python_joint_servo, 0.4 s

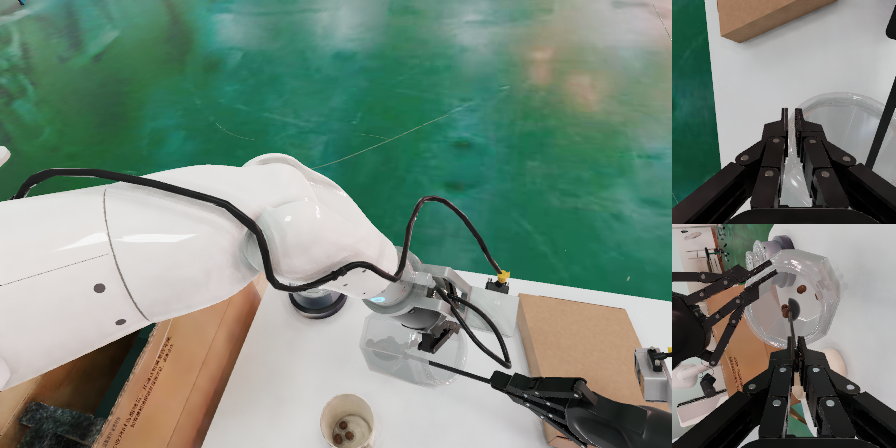R joints 54 -49 -39 42 -48 -69 69, 444 -73 152, 36 85 -39, -22 -33 -92, 3. L joints -100 71 86 -72 105 57 -45, 524 -12 144, 30 -37 -88, -93 9 -36, 6. Camera 222 36 729, 60 23 -76, 23 -97 -11
right.servo_j([0.937, -0.850, -0.675, 0.732, -0.834, -1.199, 1.200])
right.gripper.move(0.003)
left.servo_j([-1.744, 1.241, 1.502, -1.261, 1.840, 0.987, -0.779])
left.gripper.move(0.006)

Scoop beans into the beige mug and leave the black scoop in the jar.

right.servo_j([1.242, -0.641, -0.837, 1.063, -1.040, -1.189, 1.518])
right.gripper.move(0.000)
left.gripper.move(0.000)
